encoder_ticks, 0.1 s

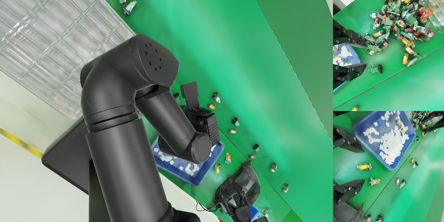R joints 59 -35 -29 -134 -6 21 50, 230 -292 95, 37 53 -76, 82 -57 0, 75. L joints -61 57 -105 -144 154 -64 68, 246 181 76, 0 0 -100, 90 -43 0, 47. Camera 127 495 758, 13 -40 -91, 73 -58 36
2717,1645,1724,521,1979,2292,2617,75,1359,2700,853,415,3796,1315,2821,47

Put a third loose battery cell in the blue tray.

2717,1645,1724,521,1979,2292,2617,75,1372,2748,918,447,3862,1348,2795,47
